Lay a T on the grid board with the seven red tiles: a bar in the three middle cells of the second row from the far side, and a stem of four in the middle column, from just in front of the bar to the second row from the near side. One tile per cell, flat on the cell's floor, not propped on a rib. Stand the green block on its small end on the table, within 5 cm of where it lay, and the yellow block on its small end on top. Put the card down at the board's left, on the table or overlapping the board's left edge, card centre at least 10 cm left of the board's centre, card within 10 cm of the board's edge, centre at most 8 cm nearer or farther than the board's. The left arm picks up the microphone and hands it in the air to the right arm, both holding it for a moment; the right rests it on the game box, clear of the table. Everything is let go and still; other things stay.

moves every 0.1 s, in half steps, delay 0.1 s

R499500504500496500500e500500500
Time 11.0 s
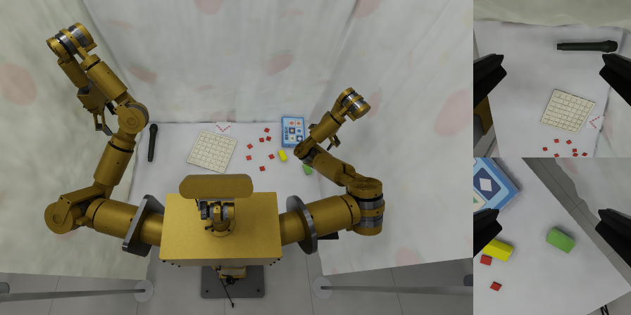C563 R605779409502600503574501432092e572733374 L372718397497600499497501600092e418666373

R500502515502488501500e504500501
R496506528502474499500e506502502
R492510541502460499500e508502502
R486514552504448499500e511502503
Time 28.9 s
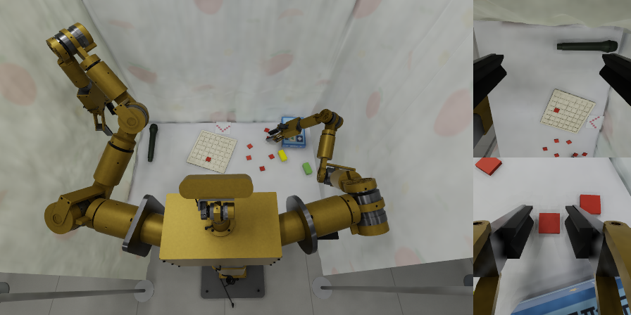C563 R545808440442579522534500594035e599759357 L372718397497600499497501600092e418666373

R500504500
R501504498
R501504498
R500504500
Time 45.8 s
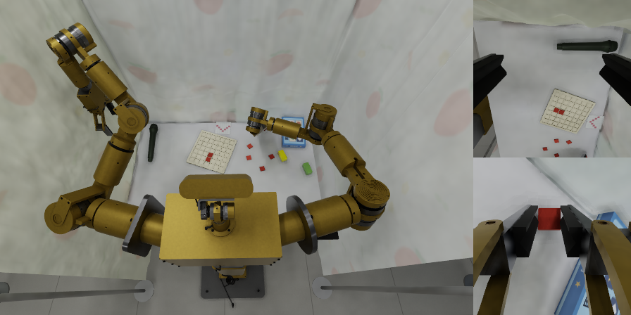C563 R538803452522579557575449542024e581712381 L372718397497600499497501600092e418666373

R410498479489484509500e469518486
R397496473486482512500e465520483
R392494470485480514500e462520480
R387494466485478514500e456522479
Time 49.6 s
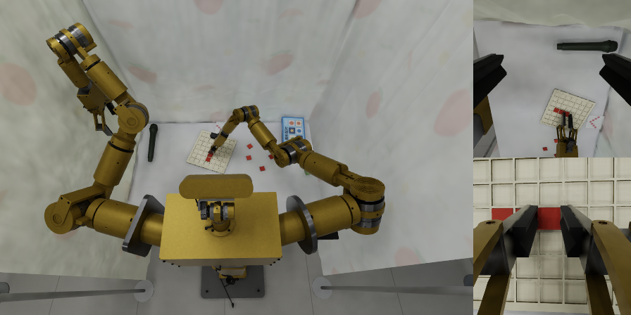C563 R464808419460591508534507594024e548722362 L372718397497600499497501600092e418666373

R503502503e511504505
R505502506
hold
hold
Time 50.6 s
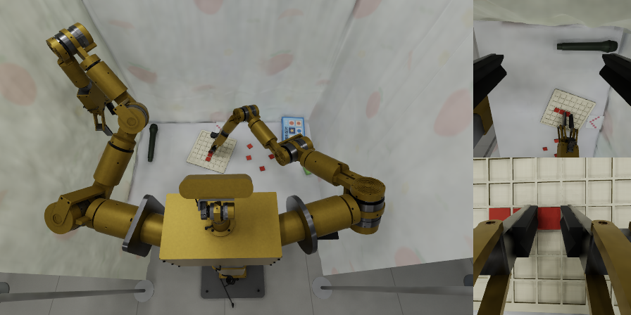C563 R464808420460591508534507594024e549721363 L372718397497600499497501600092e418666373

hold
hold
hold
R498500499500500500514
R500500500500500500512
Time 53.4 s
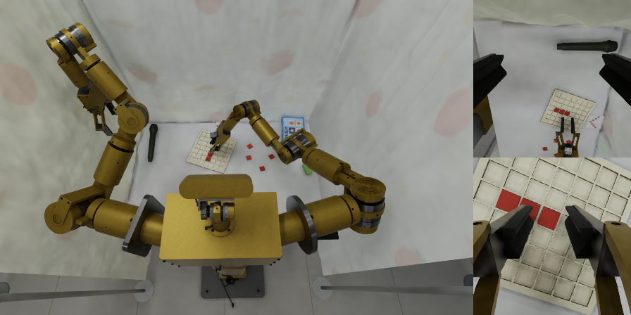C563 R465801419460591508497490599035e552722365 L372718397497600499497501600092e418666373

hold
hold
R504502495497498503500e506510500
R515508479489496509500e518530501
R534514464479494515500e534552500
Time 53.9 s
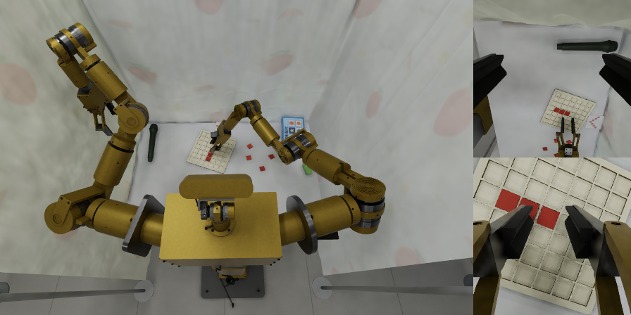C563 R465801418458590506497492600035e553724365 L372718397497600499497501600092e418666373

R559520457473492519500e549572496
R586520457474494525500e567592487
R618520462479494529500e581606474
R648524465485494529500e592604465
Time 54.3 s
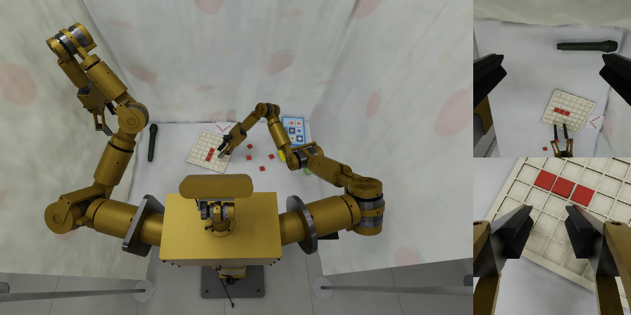C563 R479802409443581487488508599035e564739363 L372718397497600499497501600092e418666373

R670524461494492525500e597598456
R682526458503492518500e598588450
R676528448507492511500e593574447
R656524447511492505500e581558447
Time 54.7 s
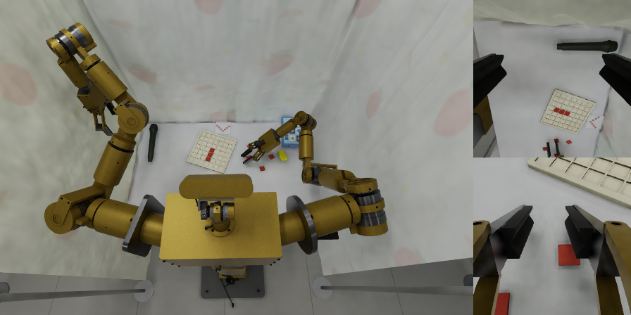C563 R513805399431569480478506597035e583757355 L372718397497600499497501600092e418666373

R619520452510494501500e561540458
R572514469507496498500e537522474
R529508488e516508490
R507502498
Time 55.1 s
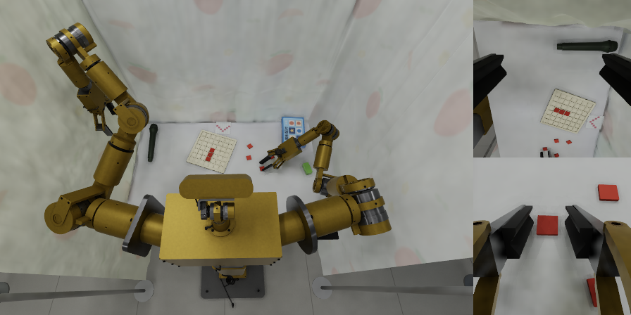C563 R534807391430569481474500596035e594765347 L372718397497600499497501600092e418666373

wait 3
R500502500
R500504500
R500504500500502500500
R501506498
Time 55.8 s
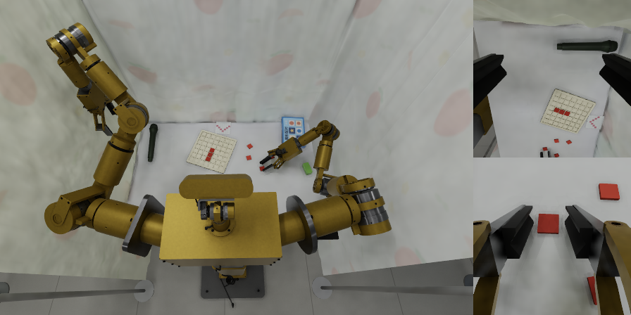C563 R534808391431569481473500596035e595765347 L372718397497600499497501600092e418666373

R501504498
R500504500500502500500
R498504499500504500500
R499504498
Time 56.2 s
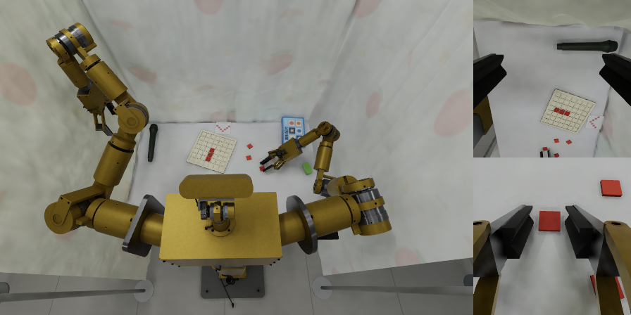C563 R535809391430570482474500597035e595766346 L372718397497600499497501600092e418666373

R501506498
R500506500
R501504498
R501504498e512502495
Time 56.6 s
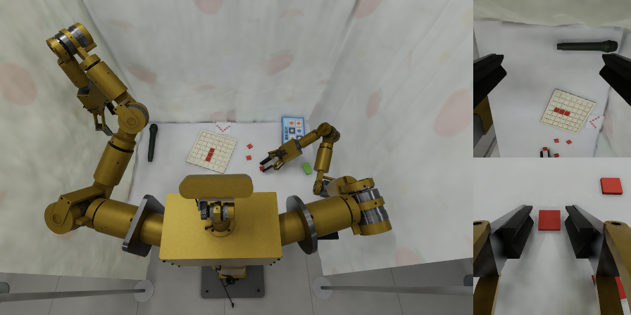C563 R534809391430570483476500597035e595767345 L372718397497600499497501600092e418666373

R500506500
R502506499
R500504500
R500504500
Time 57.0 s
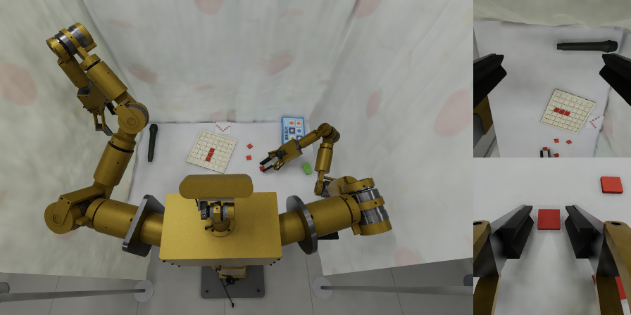C563 R534810391430569483476499597035e596767345 L372718397497600499497501600092e418666373

R501504498
R501504498
R500504500
hold
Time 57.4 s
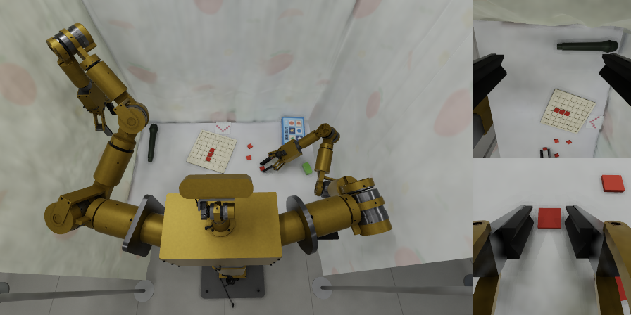C563 R534811391430569483476499597035e596767345 L372718397497600499497501600092e418666373

R500504500
R500504500
R500500500
hold
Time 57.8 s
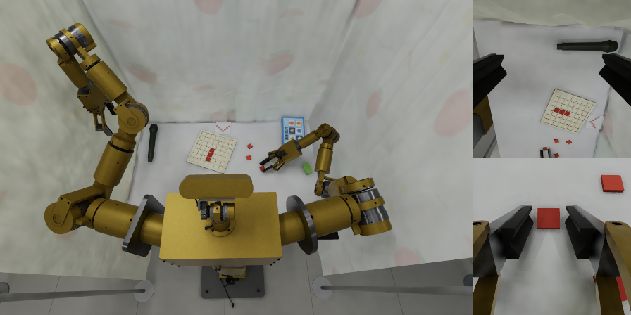C563 R534811391430569483476499597036e596767345 L372718397497600499497501600092e418666373

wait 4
R500500500500500500484
R500500500500500500484
R500500500500500500490
R502500499
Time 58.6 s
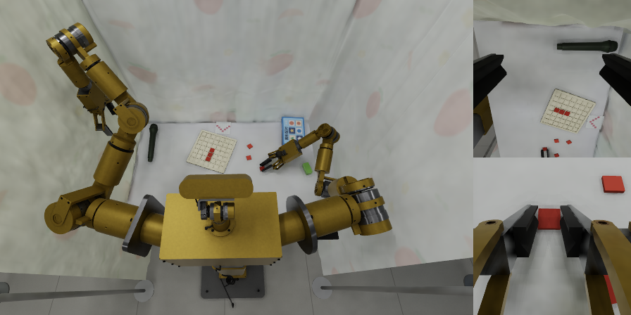C563 R534810391430569483476499597024e596767345 L372718397497600499497501600092e418666373

R502496499
hold
R500490500500500500506
R500480500
R488464507
R475452513
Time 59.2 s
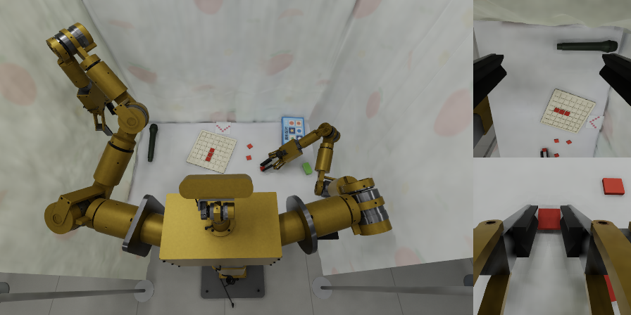C563 R534808391430569483476500597024e596767345 L372718397497600499497501600092e418666373

R482468511
R494490505
hold
hold
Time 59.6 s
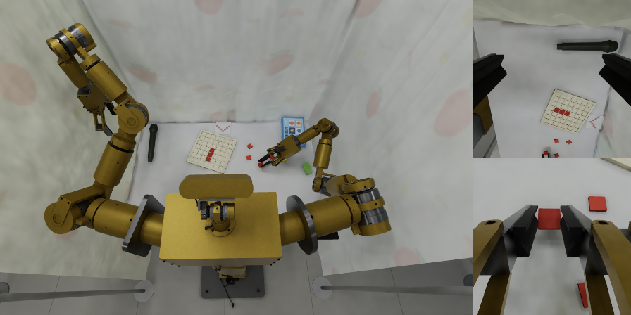C563 R532802393430569483476499597024e594764349 L372718397497600499497501600092e418666373

R493498504e497498503
R471494512498504501500e491492510
R443490523494506500500e482486518
R416486529492506500500e473476527
R396480534490508499500e467470534
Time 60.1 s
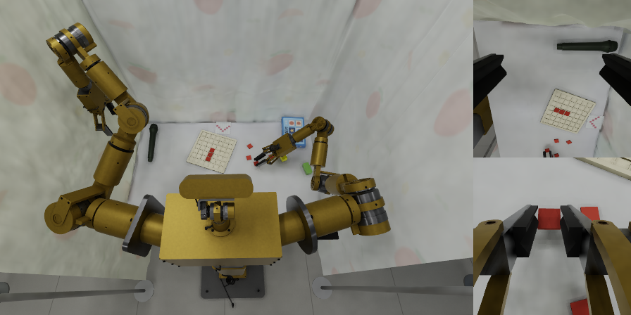C563 R523802396429569483480503598024e591762351 L372718397497600499497501600092e418666373

R381480533489512497500e462462537
R373480533489514495500e459456538
R370486528490514491500e458450542
R377492528491516487500e458444542
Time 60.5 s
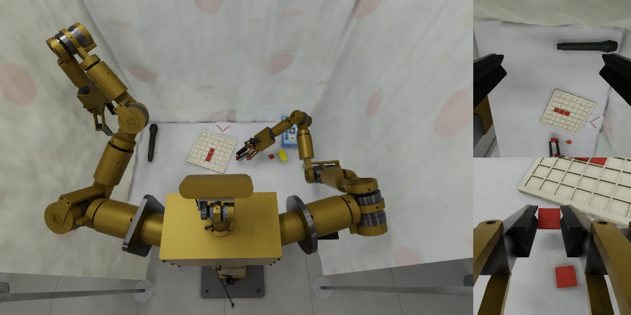C563 R498799403430570485492513599024e583755358 L372718397497600499497501600092e418666373

R389498529494518486500e461440540
R405506532499520483500e464440537
R424510538503522482500e467440532
R441512545507522485500e470442529
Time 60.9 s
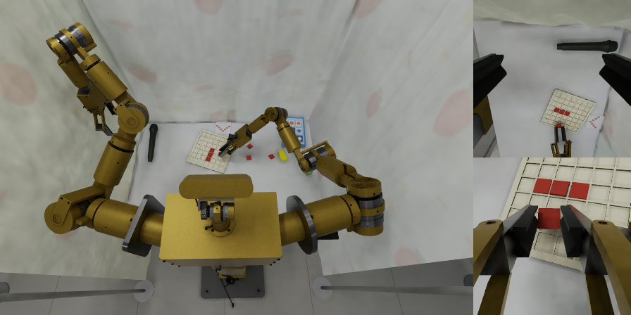C563 R476801410437577493510518598024e576743366 L372718397497600499497501600092e418666373

R460514551508522486500e474446524
R476510553508522486500e477450520
R485504550509518490500e483458516
R492500541510512495500e488470511
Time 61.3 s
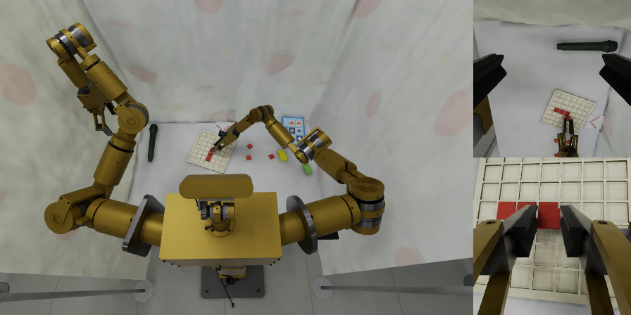C563 R468804421445583507529511595024e571733370 L372718397497600499497501600092e418666373

R496500526506508495500e494482507
R499500510e495490503
hold
hold
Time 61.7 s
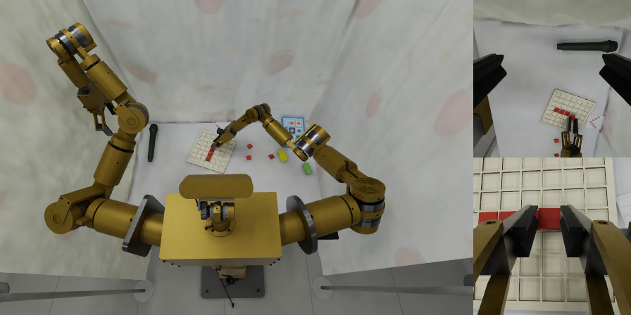C563 R467804426448584513534507594024e569729372 L372718397497600499497501600092e418666373

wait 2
R500508500e500502500
R498522501e494500498
R498524501e492498498
R500512500e494498498
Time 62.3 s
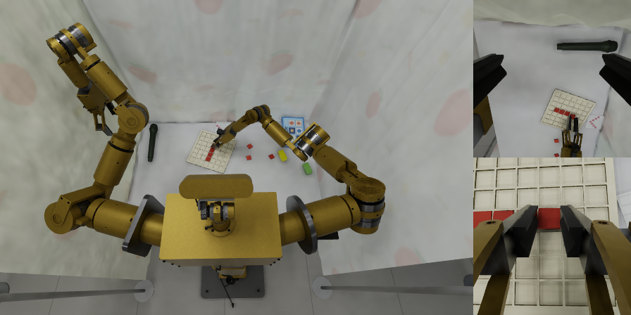C563 R467807426448584513535507593024e569729371 L372718397497600499497501600092e418666373

hold
hold
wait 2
R498502501
R498504501
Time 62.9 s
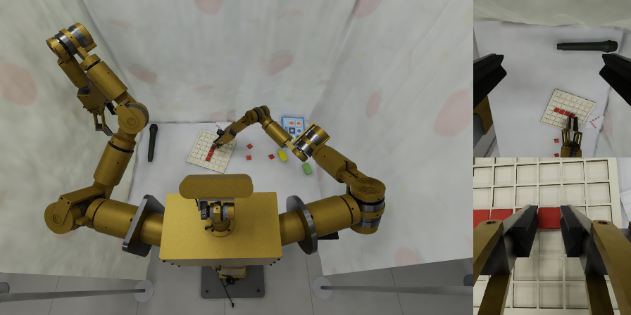C563 R467808427448584513535507593024e568729371 L372718397497600499497501600092e418666373

R496502501
hold
hold
hold
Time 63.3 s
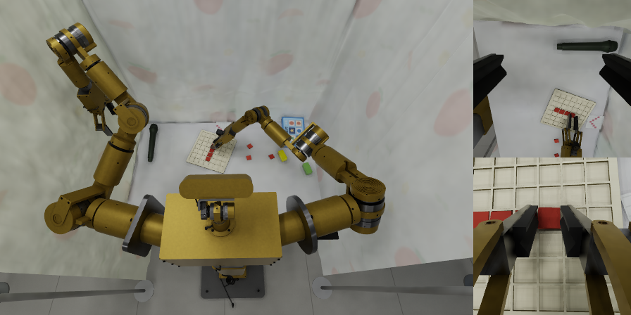C563 R466808427448584513535507593024e568728371 L372718397497600499497501600092e418666373

hold
R502502501
R502504501
hold
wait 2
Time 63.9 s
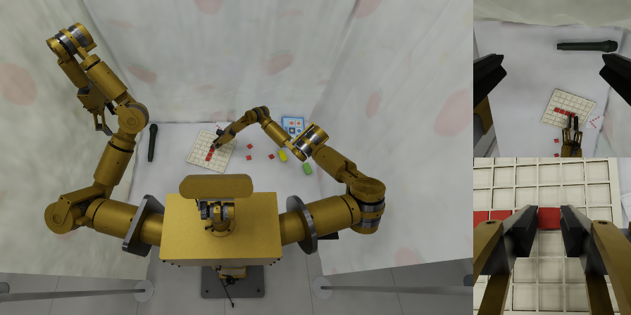C563 R466808427448584513535507594024e567728371 L372718397497600499497501600092e418666373

hold
hold
R500502500
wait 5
R500502500
hold
hold
hold
hold
R500502500501500498514
R500502500501500498512
R498498499500498500508
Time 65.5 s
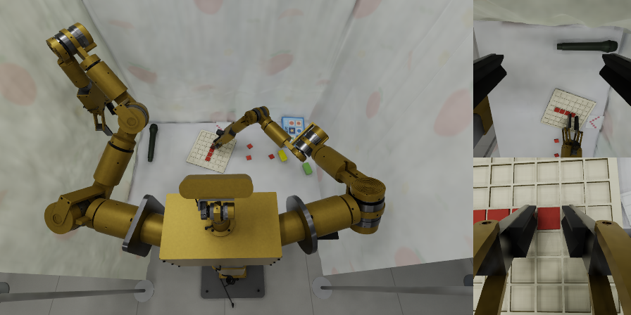C563 R466809427448584513535507593031e567728371 L372718397497600499497501600092e418666373

hold
hold
hold
R500490500
R500480500
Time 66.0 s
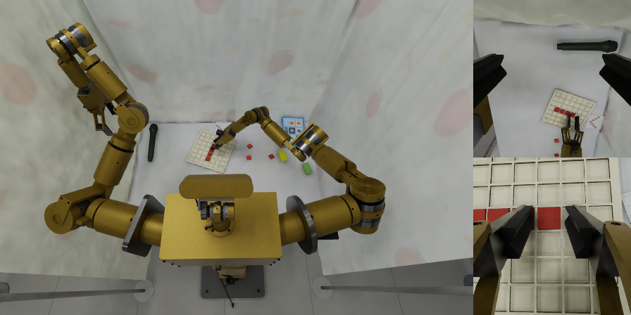C563 R466809427448585513534507594035e567728371 L372718397497600499497501600092e418666373

R511468499
R521460498
R516476503516480496500
R507494506527458493500
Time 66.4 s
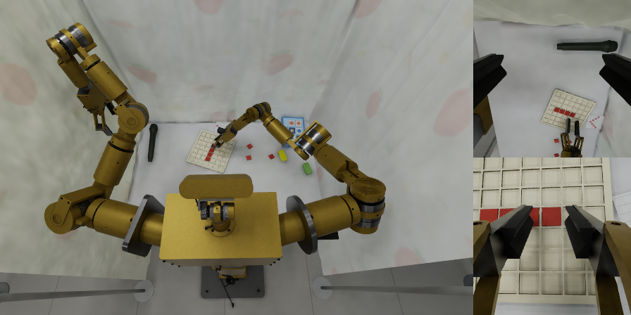C563 R469802426449585513531504595035e570728373 L372718397497600499497501600092e418666373

R501500502527454493500
R501500502527456493500
R502500501514476496500
hold
